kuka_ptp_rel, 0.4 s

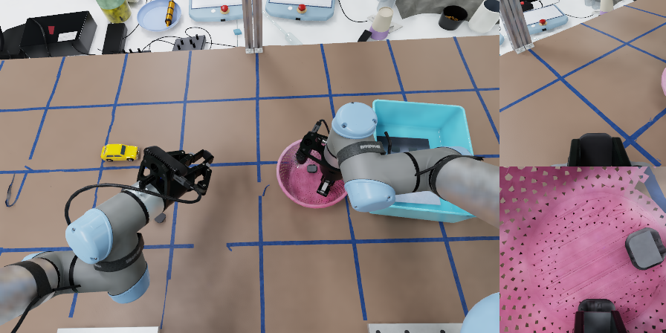R joints 96 -73 121 -139 -91 -54, 465 -190 29, -1 0 -100, 86 -51 0, 23. L joints -88 -101 -148 32 60 26, 481 121 188, 72 -49 -50, -60 -80 -8, 25. Camera 167 -10 806, 42 4 -91, -2 -100 -5

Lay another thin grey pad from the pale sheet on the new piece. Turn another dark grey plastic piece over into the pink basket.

R: PTP_REL {A1 -0.03, A2 0.15, A3 -0.02, A4 -0.02, A5 0.00, A6 0.52}
R: GRIP(37.6)
L: PTP_REL {A1 -3.75, A2 -10.30, A3 -0.38, A4 20.19, A5 2.28, A6 -7.69}
L: GRIP(0.0)
